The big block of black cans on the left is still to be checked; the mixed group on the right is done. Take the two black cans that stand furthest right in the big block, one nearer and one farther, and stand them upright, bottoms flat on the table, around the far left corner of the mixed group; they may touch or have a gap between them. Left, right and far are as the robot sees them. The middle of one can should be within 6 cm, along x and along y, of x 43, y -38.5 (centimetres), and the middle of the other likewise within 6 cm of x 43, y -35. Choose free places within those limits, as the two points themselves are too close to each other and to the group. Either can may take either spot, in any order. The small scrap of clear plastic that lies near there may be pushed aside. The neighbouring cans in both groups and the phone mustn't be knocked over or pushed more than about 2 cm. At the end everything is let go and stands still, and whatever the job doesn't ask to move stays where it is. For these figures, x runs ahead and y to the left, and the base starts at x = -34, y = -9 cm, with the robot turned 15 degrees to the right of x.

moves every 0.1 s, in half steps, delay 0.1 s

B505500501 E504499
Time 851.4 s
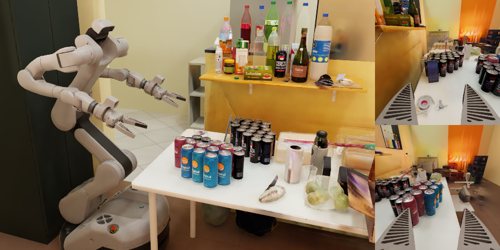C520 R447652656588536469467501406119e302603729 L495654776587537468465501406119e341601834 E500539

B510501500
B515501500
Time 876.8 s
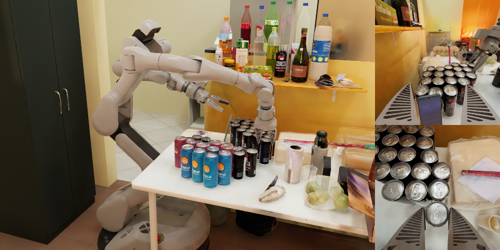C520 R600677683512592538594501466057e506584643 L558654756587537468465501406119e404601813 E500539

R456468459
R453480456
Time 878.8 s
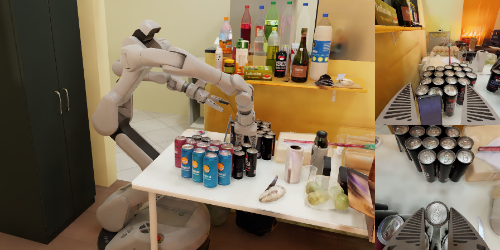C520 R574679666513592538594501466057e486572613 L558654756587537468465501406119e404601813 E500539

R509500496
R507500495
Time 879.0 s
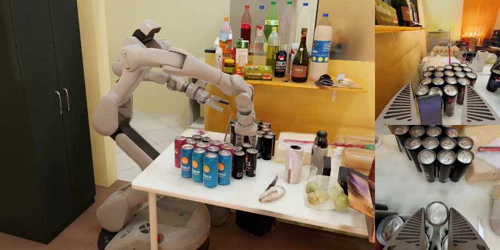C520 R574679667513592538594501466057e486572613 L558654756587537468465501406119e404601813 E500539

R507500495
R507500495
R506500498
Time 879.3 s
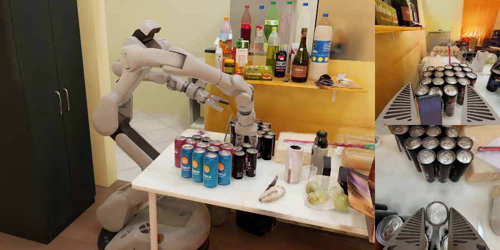C520 R575679666513592538594501466057e486572613 L558654756587537468465501406119e404601813 E500539

hold
hold
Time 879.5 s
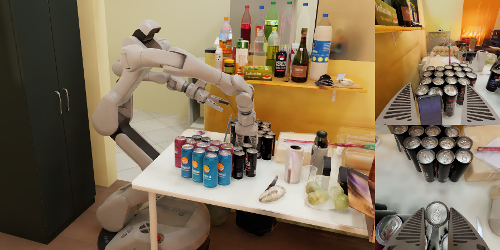C520 R575679666513592538594501466057e486572613 L558654756587537468465501406119e404601813 E500539

R502500499500500500515
R502500499500500500515
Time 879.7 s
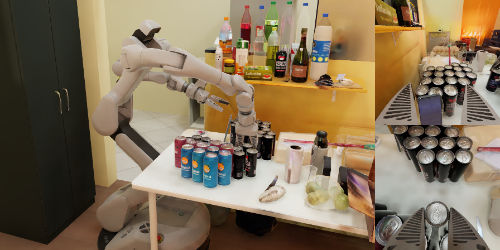C520 R575679666513592538594501466059e486572613 L558654756587537468465501406119e404601813 E500539

R500500500500500500510
hold
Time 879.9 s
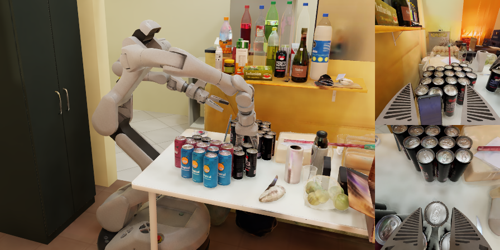C520 R575679666513592538594501466071e486572613 L558654756587537468465501406119e404601813 E500539

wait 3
R500480500
R502460499
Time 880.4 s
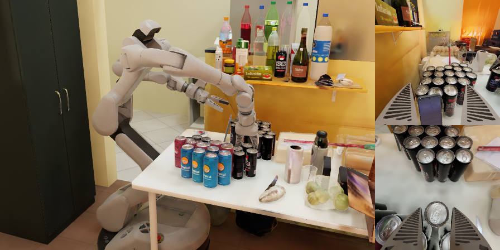C520 R575679666513592538594501466071e486572613 L558654756587537468465501406119e404601813 E500539

R504432500
R503418501
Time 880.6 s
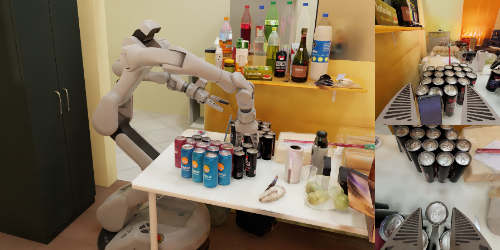C520 R575675666513592537594501466071e486570613 L558654756587537468465501406119e404601813 E500539

R503406501
R502402499
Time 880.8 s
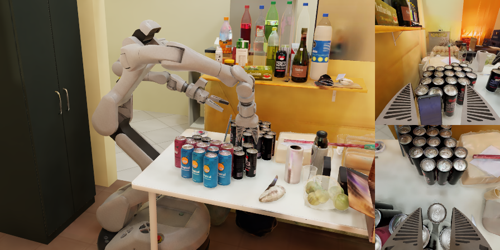C520 R575667666513592537594501466071e485566613 L558654756587537468465501406119e404601813 E500539

R503436501e494484496
R503474501e499502496
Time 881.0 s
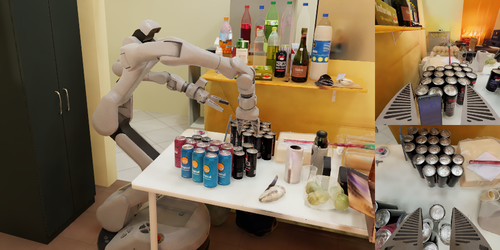C520 R576656666514592538594500466071e484562612 L558654756587537468465501406119e404601813 E500539

R495504498
R496508500
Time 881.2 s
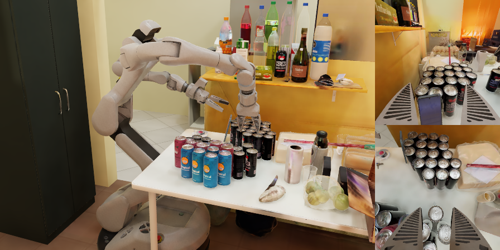C520 R576656666514592538594500466071e484562612 L558654756587537468465501406119e404601813 E500539

R496506500
R496506500
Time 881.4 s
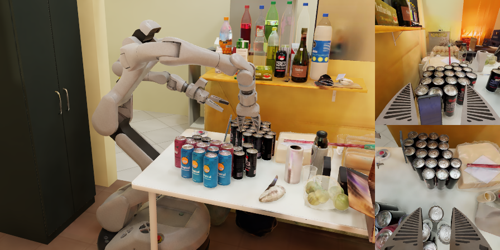C520 R576656666514592538594500466071e484562612 L558654756587537468465501406119e404601813 E500539

R497504499
R497504499
hold
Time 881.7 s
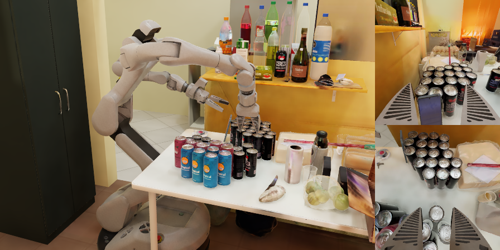C520 R575656666513592538594500466071e484562612 L558654756587537468465501406119e404601813 E500539

hold
hold
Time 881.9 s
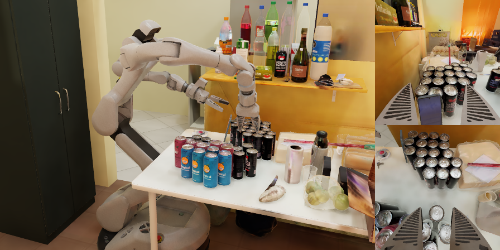C520 R575656666513592538594500466071e484562612 L558654756587537468465501406119e404601813 E500539

hold
hold
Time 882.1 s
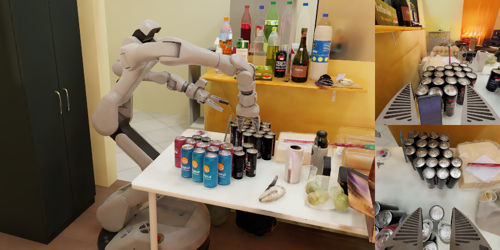C520 R575656666513592538594500466071e484562612 L558654756587537468465501406119e404601813 E500539

hold
hold
